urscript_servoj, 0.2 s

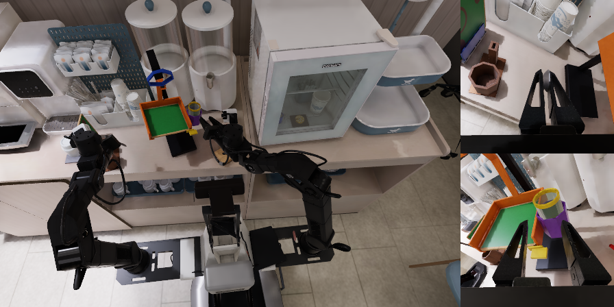R joints 48 112 -68 -39 -18 32, 390 25 243, 86 50 -7, 40 -76 -52, 38. L joints 7 81 -52 -3 1 -23, 364 371 220, 88 13 -45, 30 -90 32, 5. Camera -162 -17 917, 51 -4 -86, -10 -100 -2
servoj([0.8399, 1.9472, -1.1853, -0.6846, -0.3117, 0.5538]) # right
rq_move(160) # right
servoj([0.1215, 1.4119, -0.9028, -0.0550, 0.0124, -0.4059]) # left
rq_move(243) # left

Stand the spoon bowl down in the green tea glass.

servoj([0.8647, 1.9179, -1.1375, -0.7124, -0.3664, 0.6448]) # right
rq_move(164) # right
servoj([0.0170, 1.3518, -0.8177, -0.0874, 0.0889, -0.5466]) # left
rq_move(255) # left
